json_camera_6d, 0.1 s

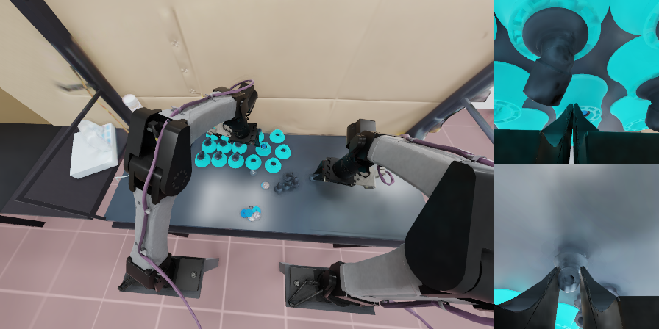R 251 41 598, -1 36 93, -21 91 -35, 16. L 34 -77 659, 20 35 91, 23 -92 30, 0. Camera 587, -3 -46 -89
{"right": {"position": [0.251, 0.041, 0.598], "rotation": [0.977, 0.203, -0.070, -0.215, 0.910, -0.355], "gripper": 0.016}, "left": {"position": [0.034, -0.077, 0.659], "rotation": [-0.952, -0.147, 0.267, 0.228, -0.925, 0.305], "gripper": 0.000}}

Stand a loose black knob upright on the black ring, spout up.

{"right": {"position": [0.252, 0.027, 0.590], "rotation": [0.977, 0.205, -0.064, -0.214, 0.920, -0.329], "gripper": 0.000}, "left": {"position": [0.033, -0.076, 0.661], "rotation": [-0.954, -0.152, 0.259, 0.232, -0.920, 0.314], "gripper": 0.000}}
